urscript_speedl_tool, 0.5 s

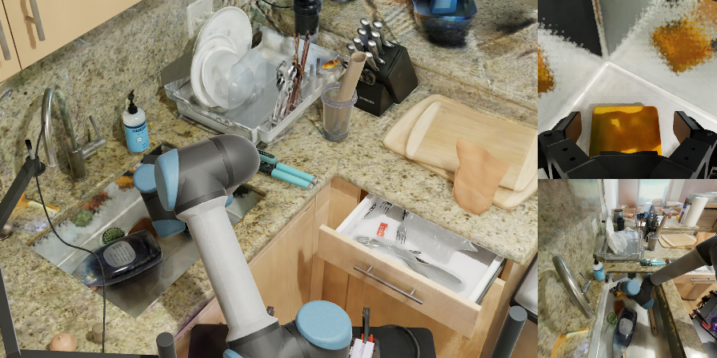R -297 1502 1560, 5 76 65, 100 0 -8, 85. Camera 1563, 0 68 73, 100 0 0

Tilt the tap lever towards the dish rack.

speedl(in_tool([0.030, 0.011, -0.108, 0.00, 0.01, 0.00]), a=5)
rq_move(164)
